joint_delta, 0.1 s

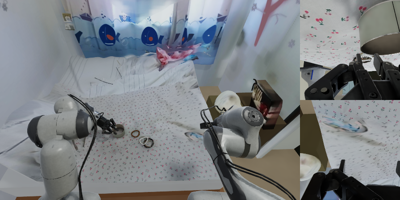R joints -4 -62 -7 -161 -2 128 -8, 354 -356 383, 47 1 -88, 1 100 2, 87. L joints 1 28 11 -115 -49 103 150, 509 231 95, -23 -74 -63, 95 -32 4, 27. Camera -115 -17 1072, 70 -1 -71, 0 -100 1

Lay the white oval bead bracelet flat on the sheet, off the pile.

L439411501411496605372499
